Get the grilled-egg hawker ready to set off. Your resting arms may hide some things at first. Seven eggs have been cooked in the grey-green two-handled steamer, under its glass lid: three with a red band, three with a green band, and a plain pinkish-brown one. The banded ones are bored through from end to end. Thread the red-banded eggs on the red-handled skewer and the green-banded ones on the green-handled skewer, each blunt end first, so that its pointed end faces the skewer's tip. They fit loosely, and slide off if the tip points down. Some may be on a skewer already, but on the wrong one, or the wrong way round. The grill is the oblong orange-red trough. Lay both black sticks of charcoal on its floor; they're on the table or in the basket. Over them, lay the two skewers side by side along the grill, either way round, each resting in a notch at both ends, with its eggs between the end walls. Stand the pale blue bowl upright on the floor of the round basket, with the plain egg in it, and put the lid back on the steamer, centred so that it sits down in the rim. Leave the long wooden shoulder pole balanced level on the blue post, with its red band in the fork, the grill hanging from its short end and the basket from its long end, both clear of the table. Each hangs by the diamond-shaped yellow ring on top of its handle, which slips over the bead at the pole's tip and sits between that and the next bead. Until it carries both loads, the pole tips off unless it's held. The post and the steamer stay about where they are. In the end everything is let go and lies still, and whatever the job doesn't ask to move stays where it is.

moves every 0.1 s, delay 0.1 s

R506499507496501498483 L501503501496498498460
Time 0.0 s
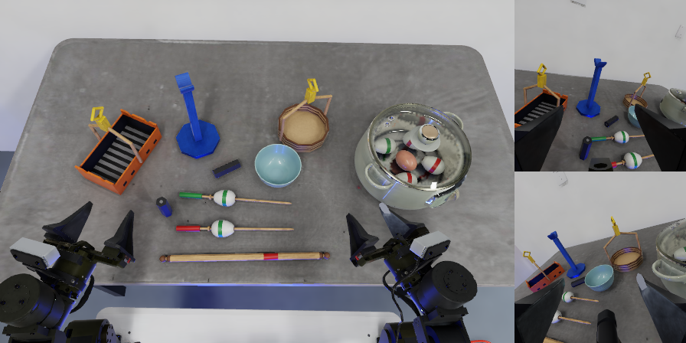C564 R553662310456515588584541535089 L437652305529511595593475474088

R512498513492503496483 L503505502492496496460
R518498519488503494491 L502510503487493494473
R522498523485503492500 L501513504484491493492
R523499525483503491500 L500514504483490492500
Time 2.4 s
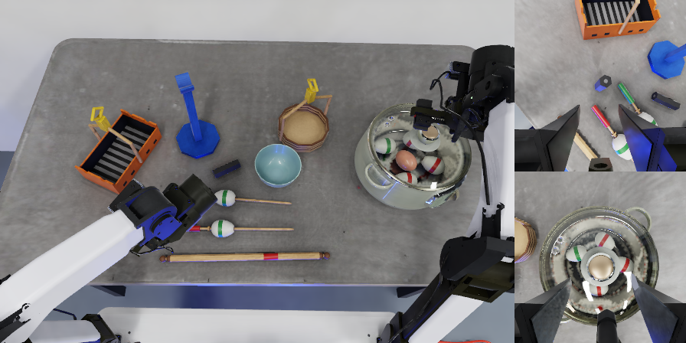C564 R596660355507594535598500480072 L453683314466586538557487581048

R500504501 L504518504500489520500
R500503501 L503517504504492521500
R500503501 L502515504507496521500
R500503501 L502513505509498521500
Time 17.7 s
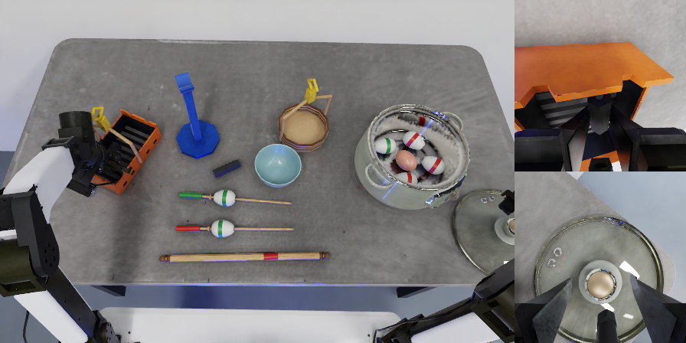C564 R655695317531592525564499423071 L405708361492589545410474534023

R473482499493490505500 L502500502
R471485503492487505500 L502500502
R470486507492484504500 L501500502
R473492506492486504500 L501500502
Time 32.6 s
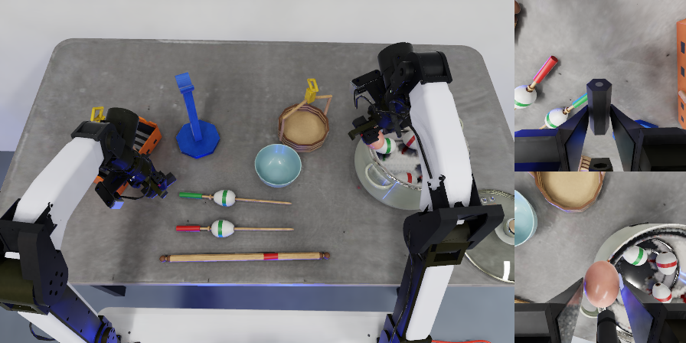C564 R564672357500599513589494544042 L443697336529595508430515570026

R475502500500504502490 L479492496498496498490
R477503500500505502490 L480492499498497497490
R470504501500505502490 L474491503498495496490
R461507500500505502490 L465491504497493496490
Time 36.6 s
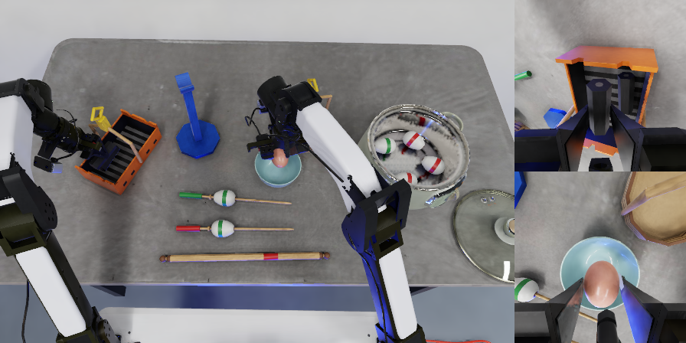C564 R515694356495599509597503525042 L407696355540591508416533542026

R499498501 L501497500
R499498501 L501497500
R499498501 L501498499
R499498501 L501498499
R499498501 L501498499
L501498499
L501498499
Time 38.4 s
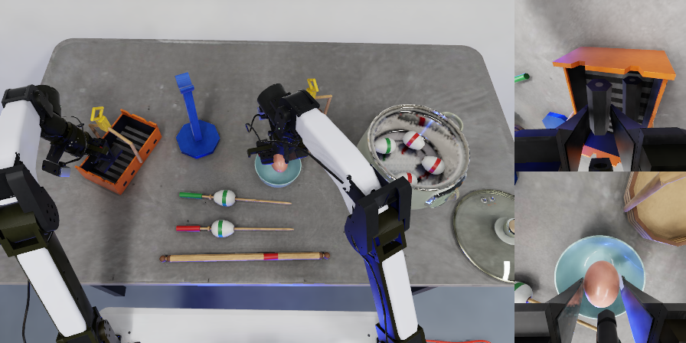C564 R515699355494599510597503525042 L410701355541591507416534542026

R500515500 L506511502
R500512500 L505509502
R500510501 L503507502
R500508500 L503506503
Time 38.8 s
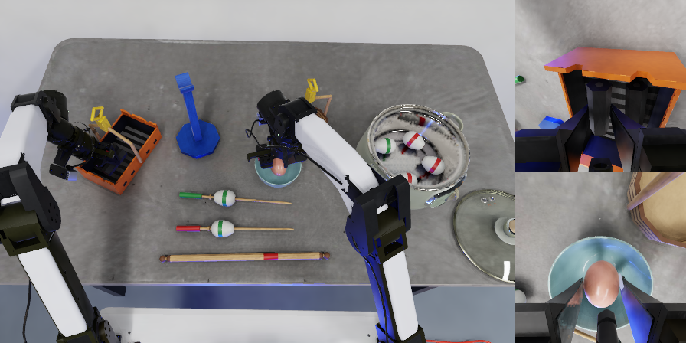C564 R515704355494599510597503525042 L412705355540591507416534542026

R501509500 L503507502
R501510500 L504507502
R501509500 L503507502
R501506500 L502505502
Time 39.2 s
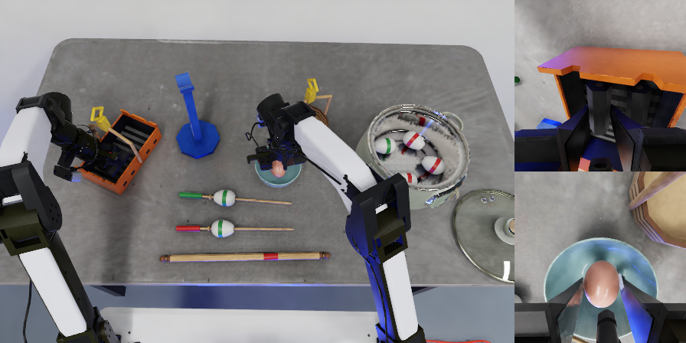C564 R515707356494599511597503525042 L413707356540591508416534542026

R501504500 L501503501
R501503500 L501503500
R501503499 L501503500
R501503500
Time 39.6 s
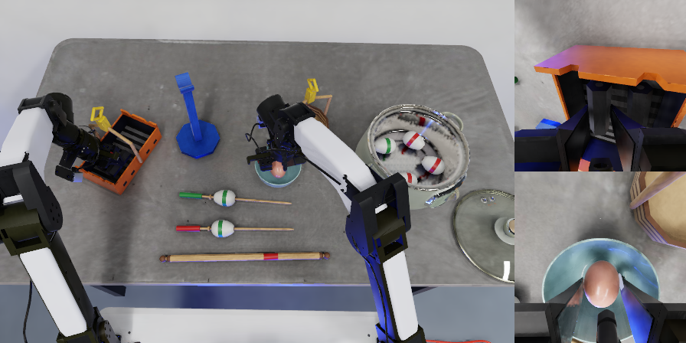C564 R515707356494599511597503525042 L413708356540591508416533542026

R501503499
R501503499
R501503499
R501503499
R501503499
R501502499
R501502500
R501502500
R501502500
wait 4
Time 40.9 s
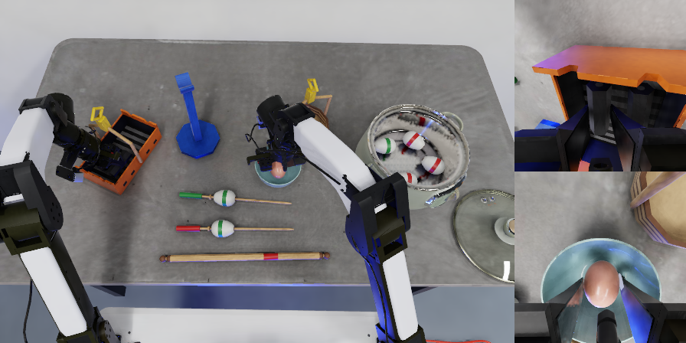C564 R515708356494599510597503525042 L413708356540591508416534542026

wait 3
R500500500500500500514 L500500500500500500514
R500500500500500500514 L500500500500500500511
R500500500500500500512 L500500500500500500508
hold
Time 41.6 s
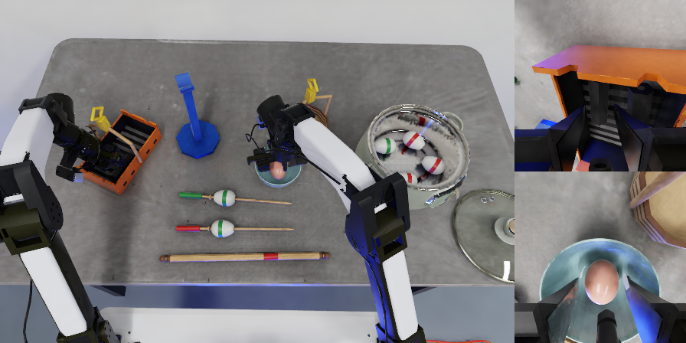C564 R515708356494599510597503525055 L413708356540591508416534542036

hold
hold
hold
R500488499 L495488499
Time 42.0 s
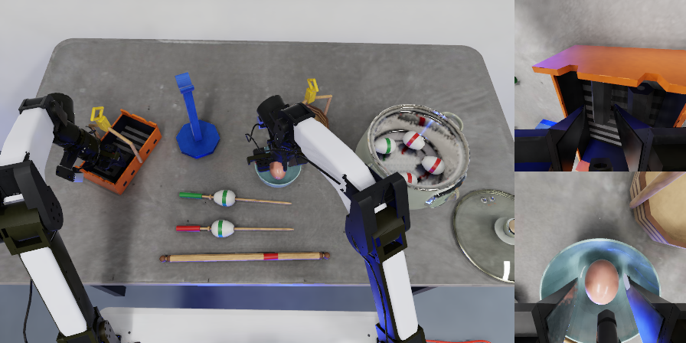C564 R515708356494599510597503525055 L413708356540591508416534542036

R500477499 L490477498
R501461498 L483462494
R501452497501500499500 L479452491
R497464494507496500500 L486459486502507500500
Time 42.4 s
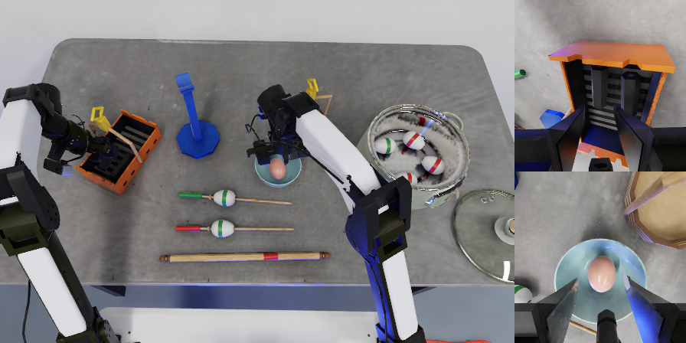C564 R515697356493599512597504525055 L409698357540591510415533541036

R493481491512492501500 L495473481504514499500
R488491496516490502500 L502486481507519499500
R487494501519490503500 L505491484510520499500
R488496502519490503500 L506496486511520500500
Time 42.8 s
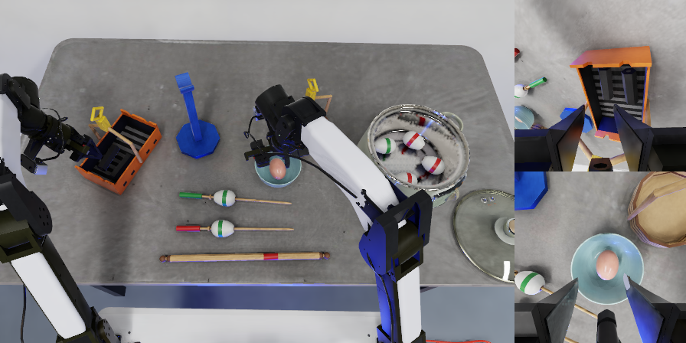C564 R512690352490596526594501534055 L407688350543590508425530559036

R487496502520489504500 L506499489512520500500
R486495502520489504500 L507499489512520500500
R486494502520489504500 L507499489512520500500
R486493502520490504500 L507499489512520500500
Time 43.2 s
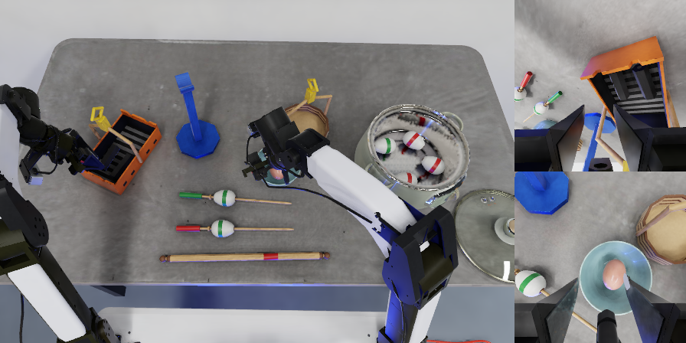C564 R509691351482589542589497545055 L410689346546589508440524576036

R486493502520490504500 L507499489512521500500
R486496501520490504500 L507499490512521500500
R486498501520490504500 L507499490512520500500
R489503502515493503500 L507499490513520500500
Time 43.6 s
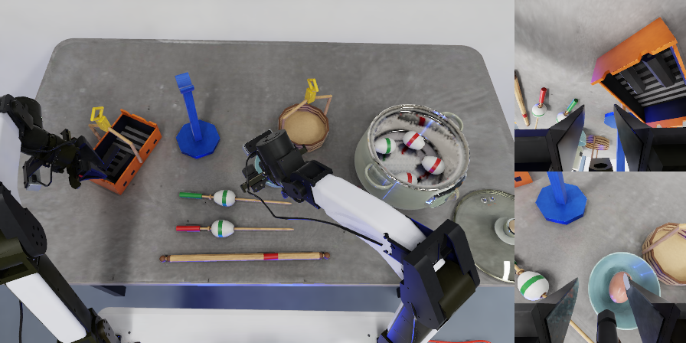C564 R505692349472577558583489555055 L413690341549587508461514591036

R492506503510496502500 L507499490513520500500
R496503503506498502500 L507499491513520500500
R497499502503499501500 L508500492513520500500
R497496502 L508500493514520500500
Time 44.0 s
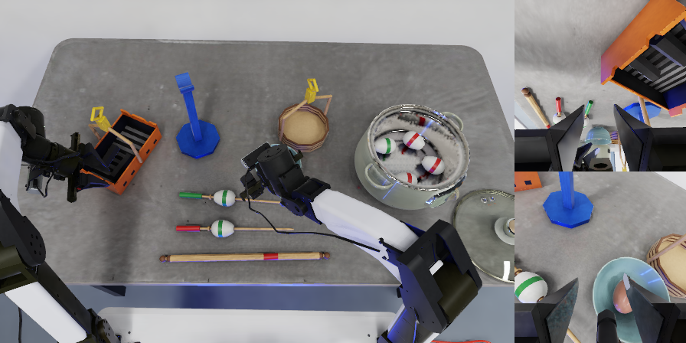C564 R503695350468570563580485558055 L417691336552585507486500599036

R498497501 L508499493514520500500
R499497501 L508499493514519500500
R498497501 L509499493514519499500
R498497501 L509499494515520499500
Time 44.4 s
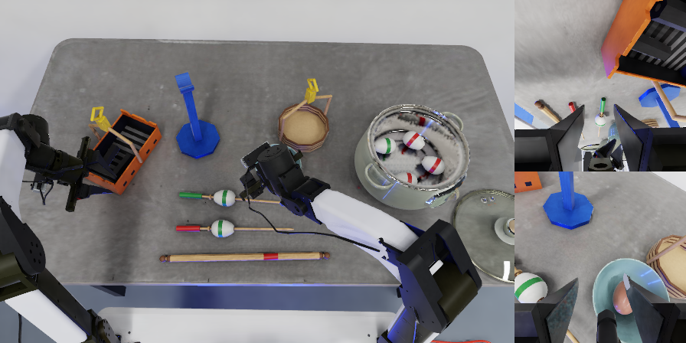C564 R503695350467570564580485558055 L420691333555583507506487599036

R499497501 L508499495515520500500
R499497501 L509499495515520500500
R499497501 L509499496515519499500
R498497501 L509499496515519499500
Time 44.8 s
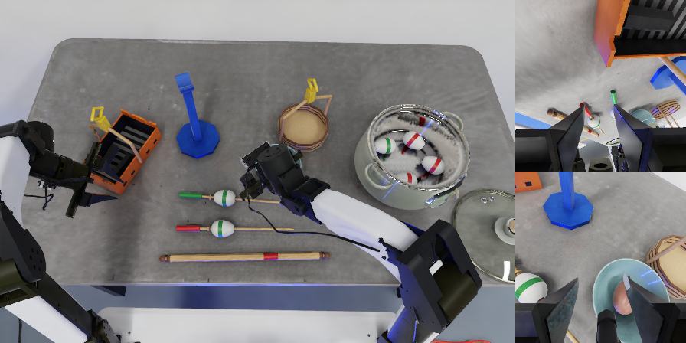C564 R503695350467570564580485558055 L424692330558581507531471591036

R498497501 L509499496516519499500
R499497501 L508498496515518499500
R499498500 L507498498514516500500
R499498500 L506498499512513500500
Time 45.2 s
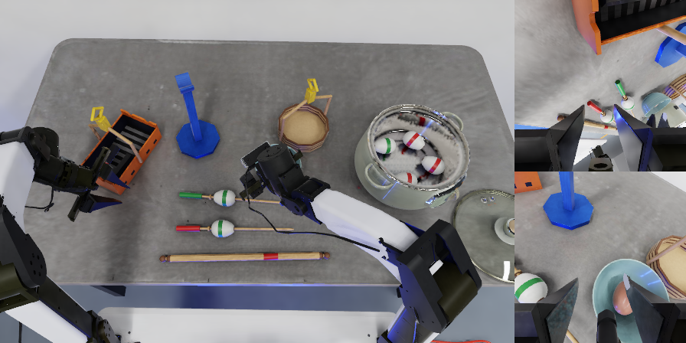C564 R503694350467570564580485558055 L426693328561579506546459579036

R499498501 L506498499511512499500
R499498501 L506498498511512499500
R499498500 L506498498512513499500
R499498500 L504498500509509500500
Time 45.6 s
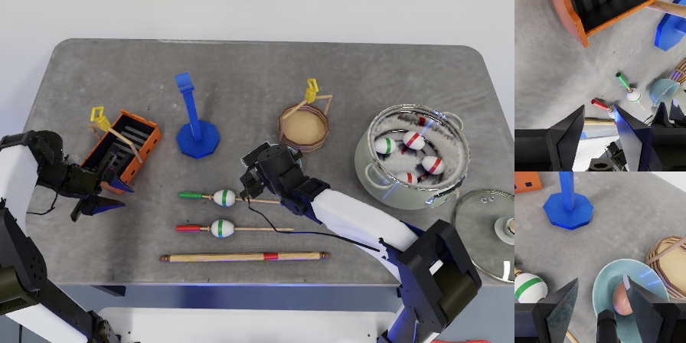C564 R503694350467570564580485558055 L429693326562578505556451567036

R499498500 L502497501506504500500
R499498500 L501497502504502500500
R499498500 L500497502503501500500
R499498500 L500497503503501500500
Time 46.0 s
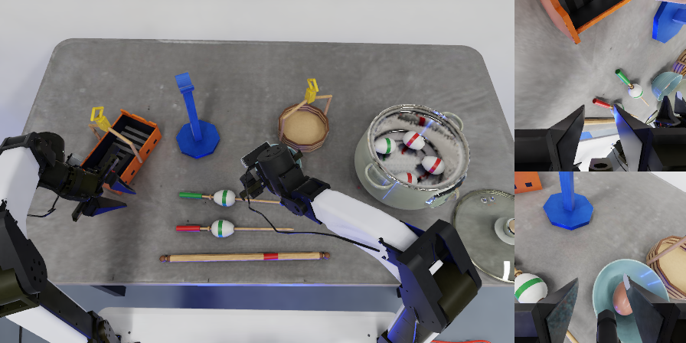C564 R503694350467570564580485558055 L429694326563578506559448562036

R499498501 L500497502503501500500
L500497502
L500498502
L500497502
L500497502
L500497502
L500497502
L500497502
L500498502
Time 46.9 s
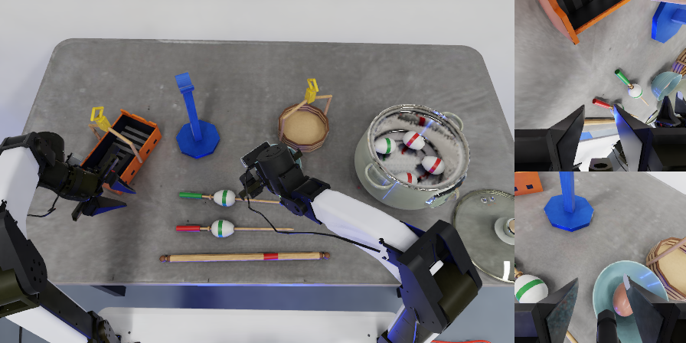C564 R502694350467569564580485558055 L429693326563578506559447561036

hold
hold
L504500498505506499500
L507501495510513499500
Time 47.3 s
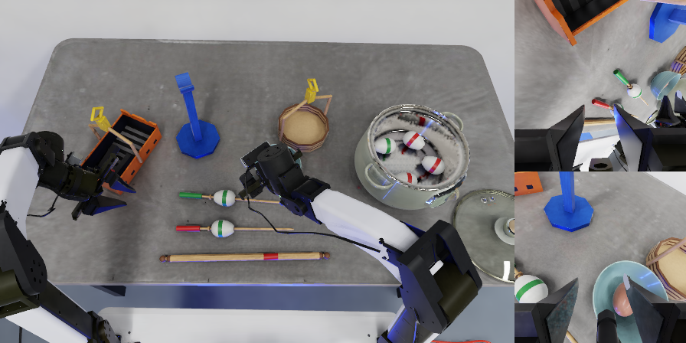C564 R502694350467569564580485558055 L430693326563577507560446558036

L509501494513517499500
L510501494514517499500
L510502495515517499500
L510501495515517498500
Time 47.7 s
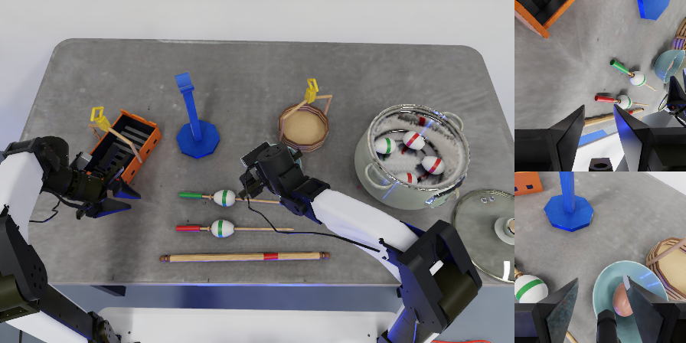C564 R502694350467569564580485558055 L433694324565576506568438539036

L509501495515517498500
L510501495515517498500
L510501495515517498500
L510501495515517498500
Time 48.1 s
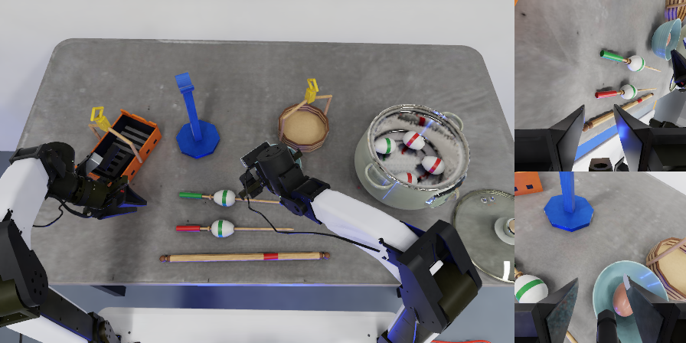C564 R502694350467569564580485558055 L437695321568573505572432509036

L510501495515516498500
L511501495516516498500
L511501495516516498500
L510500496516516498500
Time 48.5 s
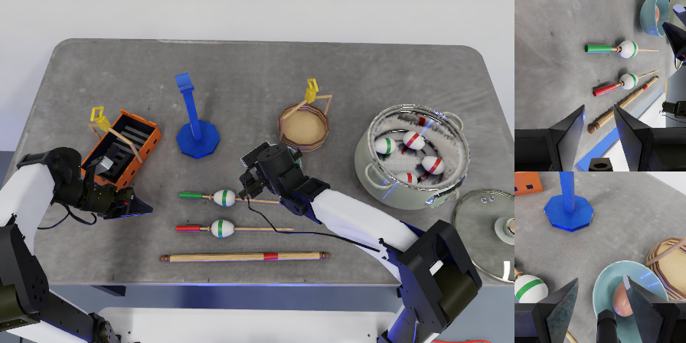C564 R502694350467569564580485558055 L440696319570571504571431485036

L510500497516516497500
L510500497516516497500
L511501497516516497500
L511501498516516497500
